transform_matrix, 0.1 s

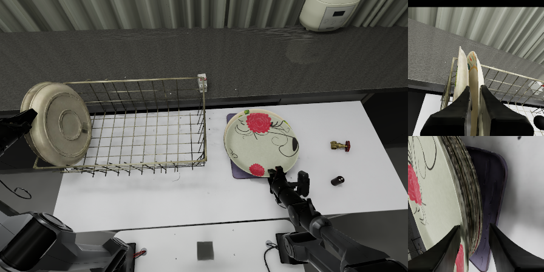R 242 -271 56, 73 6 -68, -68 -7 -73, 33. L 384 500 345, 92 -22 -31, -10 -93 35, 12. Camera 4 5 865, 47 -3 -88, -6 -100 0
right matrix: 0.094 -0.675 0.732 0.242 -0.996 -0.070 0.064 -0.271 0.009 -0.734 -0.679 0.056; gripper: 0.033
left matrix: 0.368 -0.097 0.925 0.384 0.295 -0.931 -0.215 0.500 0.882 0.352 -0.314 0.345; gripper: 0.012

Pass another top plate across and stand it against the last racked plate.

right matrix: 0.092 -0.663 0.743 0.231 -0.996 -0.070 0.061 -0.273 0.012 -0.745 -0.667 0.052; gripper: 0.008
left matrix: 0.382 -0.056 0.922 0.382 0.291 -0.940 -0.178 0.508 0.877 0.336 -0.343 0.356; gripper: 0.011
